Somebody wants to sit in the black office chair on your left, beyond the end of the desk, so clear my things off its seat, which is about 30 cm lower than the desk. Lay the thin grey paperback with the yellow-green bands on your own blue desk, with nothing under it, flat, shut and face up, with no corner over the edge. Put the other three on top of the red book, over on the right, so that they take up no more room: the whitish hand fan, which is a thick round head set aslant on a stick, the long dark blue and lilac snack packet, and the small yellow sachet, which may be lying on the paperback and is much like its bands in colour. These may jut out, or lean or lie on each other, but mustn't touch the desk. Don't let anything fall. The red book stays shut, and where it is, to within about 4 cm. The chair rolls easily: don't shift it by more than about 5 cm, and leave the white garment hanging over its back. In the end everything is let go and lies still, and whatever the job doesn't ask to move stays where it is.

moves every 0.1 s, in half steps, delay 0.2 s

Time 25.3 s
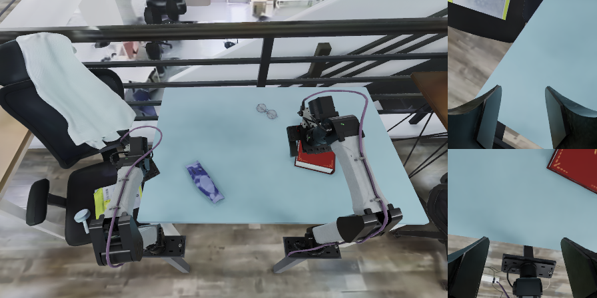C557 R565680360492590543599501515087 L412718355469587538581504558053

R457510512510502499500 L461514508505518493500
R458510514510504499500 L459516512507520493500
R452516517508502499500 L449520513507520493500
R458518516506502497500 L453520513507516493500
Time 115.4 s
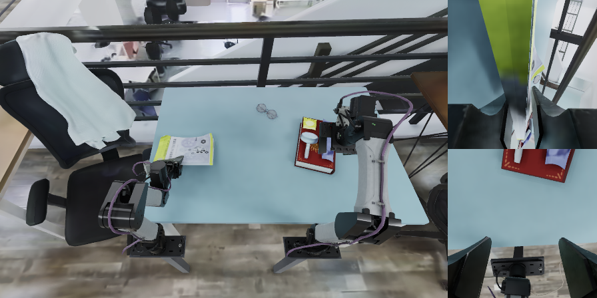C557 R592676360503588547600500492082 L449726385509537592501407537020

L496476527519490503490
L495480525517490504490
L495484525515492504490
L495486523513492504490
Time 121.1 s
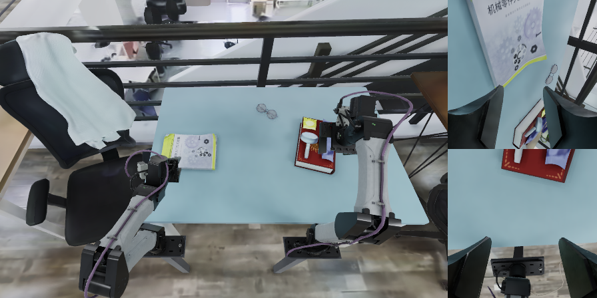C557 R592676360503588547600500492082 L448712369499559581506420559048

L522500483492506489500
L518500485495506491500
L513500490497504492500
L509500495497504496500
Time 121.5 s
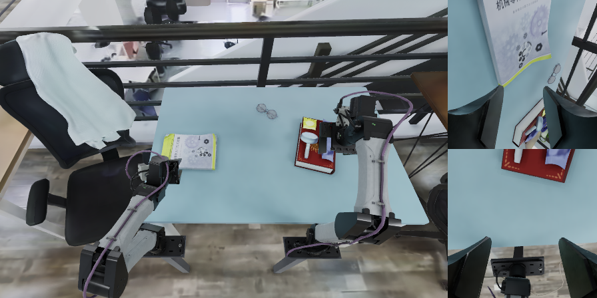C557 R592676360503588547600500492082 L449713368500562579504421562048

L506500499
L504498501
hold
hold
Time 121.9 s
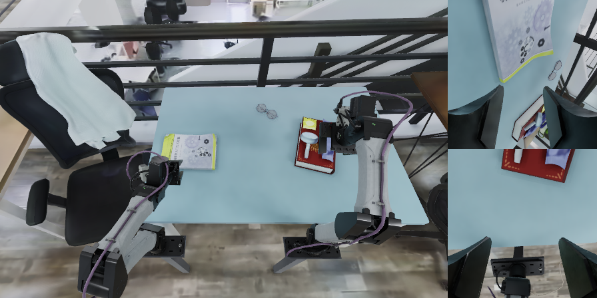C557 R592676360503588547600500492082 L451713367503563578502422563048

hold
hold
hold
hold
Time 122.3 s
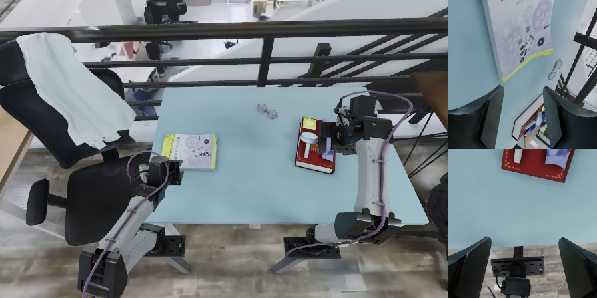C557 R592676360503588547600500492082 L451713367504563578502422563048

hold
hold
hold
hold
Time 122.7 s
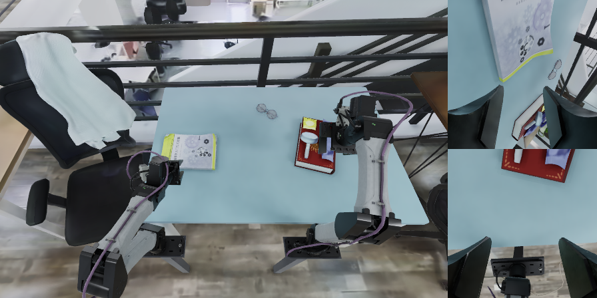C557 R592676360503588547600500492082 L451713367504563578502422563048

hold
hold
hold
hold
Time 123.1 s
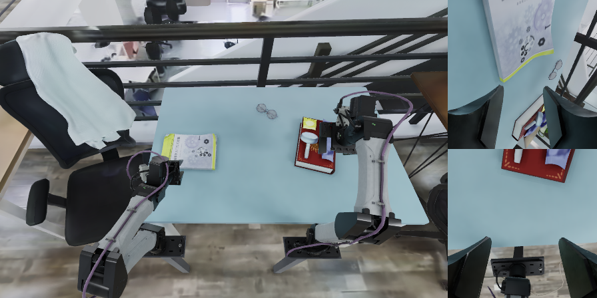C557 R592676360503588547600500492082 L451713367503563577503423563048

done
